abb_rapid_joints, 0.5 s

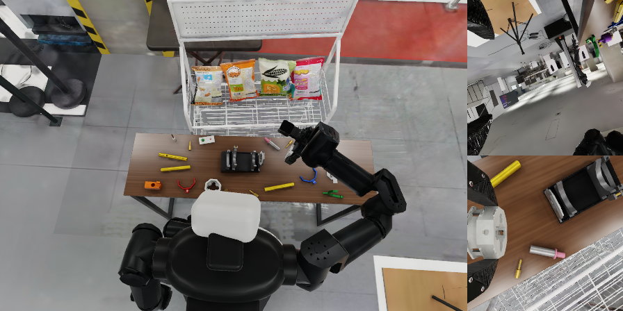R joints -67 -57 67 -115 -27 79 49, 461 -244 157, 14 19 -97, 90 -44 4, 72. L joints 26 4 -12 -104 4 52 -87, 101 -74 64, -15 -99 5, -39 10 92, 99. Camera 4 -26 1327, 35 2 -94, 5 -100 -1
T_ROB_R: MoveAbsJ [-67.0,-57.3,66.7,-115.3,-26.7,78.6,48.6], vmax, fine, tool0;
T_ROB_R: g_MoveTo 72.1;
T_ROB_L: MoveAbsJ [25.7,3.8,-11.6,-103.6,4.0,52.2,-86.6], vmax, fine, tool0;
T_ROB_L: g_MoveTo 99.4;

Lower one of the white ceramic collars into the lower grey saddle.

T_ROB_R: MoveAbsJ [-73.3,-53.7,68.0,-124.6,-25.6,78.5,50.5], vmax, fine, tool0;
T_ROB_R: g_MoveTo 31.4;
